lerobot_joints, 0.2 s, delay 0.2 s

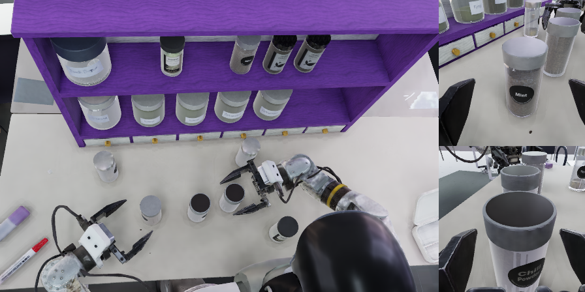R joints -46 -30 64 35 49 -30 68, 226 40 56, -28 94 -19, 96 28 0, 70. L joints 16 48 13 25 -49 -29 -83, 190 249 75, 60 -79 -14, -80 -60 -2, 81. Camera 13 201 859, 38 -17 -91, -12 -98 13
{"right_j1.pos": -46.1, "right_j2.pos": -30.1, "right_j3.pos": 64.1, "right_j4.pos": 35.3, "right_j5.pos": 49.2, "right_j6.pos": -30.0, "right_j7.pos": 68.0, "right_grip.pos": 87, "left_j1.pos": 15.8, "left_j2.pos": 47.7, "left_j3.pos": 12.8, "left_j4.pos": 24.6, "left_j5.pos": -49.0, "left_j6.pos": -28.6, "left_j7.pos": -82.9, "left_grip.pos": 100}

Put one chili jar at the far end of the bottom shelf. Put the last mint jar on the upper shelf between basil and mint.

{"right_j1.pos": -46.1, "right_j2.pos": -29.8, "right_j3.pos": 64.0, "right_j4.pos": 35.8, "right_j5.pos": 49.3, "right_j6.pos": -30.2, "right_j7.pos": 68.2, "right_grip.pos": 87, "left_j1.pos": 14.1, "left_j2.pos": 47.8, "left_j3.pos": 8.6, "left_j4.pos": 32.4, "left_j5.pos": -52.2, "left_j6.pos": -34.1, "left_j7.pos": -86.4, "left_grip.pos": 100}
